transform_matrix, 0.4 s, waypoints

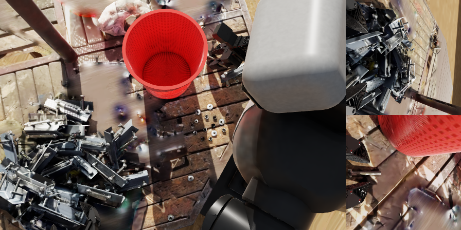R 256 -241 11, 51 3 -86, 5 -100 0, 37. L 368 448 199, 76 -29 -58, -35 -94 2, 92. Camera 160 203 1162, 9 -16 -98, -86 -51 0
right matrix: 0.858 0.054 0.510 0.256 0.046 -0.999 0.028 -0.241 0.511 0.000 -0.860 0.011; gripper: 0.037
left matrix: 0.552 -0.347 0.758 0.368 -0.191 -0.938 -0.290 0.448 0.812 0.015 -0.584 0.199; gripper: 0.092

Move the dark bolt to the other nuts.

right matrix: 0.856 0.054 0.515 0.258 0.046 -0.999 0.029 -0.241 0.516 -0.001 -0.857 0.011; gripper: 0.038
